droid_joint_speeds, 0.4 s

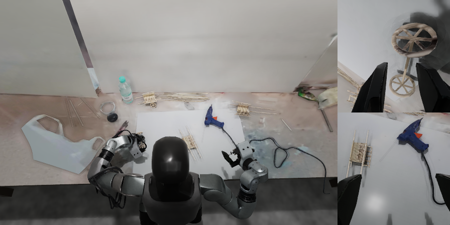R joints 9 -38 -68 -50 14 75 85, 174 -272 191, 74 34 -58, 40 -92 -2, 82. L joints -29 66 -23 -3 49 -41 -40, 276 160 28, 38 -37 -85, -26 84 -48, 31. Camera -116 26 1069, 47 -1 -88, 1 -100 2

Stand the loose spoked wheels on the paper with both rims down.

[0.00, 0.00, 0.00, 0.00, 0.00, 0.00, 0.00, 0.00, -0.01, -0.02, -0.01, 0.02, 0.02, 0.00, 0.00, 0.74]
